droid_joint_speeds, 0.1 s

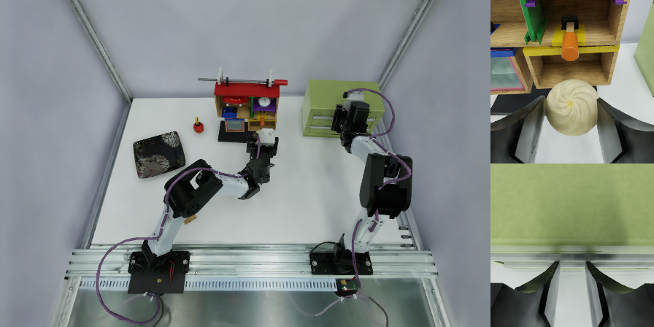R joints -6 104 66 12 -2 -1, 515 -353 134, 90 -6 -43, -6 -100 0, 31. L joints -54 126 68 61 -51 5, 427 -44 148, 100 -4 6, -4 -100 -3, 55. Camera -174 2 951, 51 1 -86, 1 -100 -1

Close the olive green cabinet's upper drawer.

[0.00, 0.00, 0.00, 0.00, 0.00, 0.00, 0.67, 0.00, 0.05, 0.09, -0.02, 0.00, 0.00, 0.45]
